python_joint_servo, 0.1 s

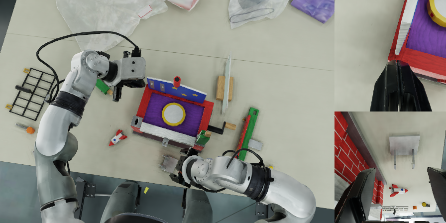R joints -74 -56 59 -35 -83 -69 16, 198 -33 64, 12 41 -91, -97 26 -1, 55. L joints -85 44 -66 53 -35 9 -75, 382 95 103, 9 -63 -77, -99 -15 0, 0. Camera 141 -16 837, 24 4 -97, 17 -98 0
right.servo_j([-1.296, -0.971, 1.028, -0.608, -1.453, -1.203, 0.282])
right.gripper.move(0.055)
left.servo_j([-1.490, 0.776, -1.157, 0.922, -0.609, 0.162, -1.315])
left.gripper.move(0.000)

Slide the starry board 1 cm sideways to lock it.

right.servo_j([-1.253, -0.962, 1.047, -0.618, -1.555, -1.197, 0.220])
right.gripper.move(0.056)
left.servo_j([-1.485, 0.780, -1.154, 0.923, -0.612, 0.157, -1.311])
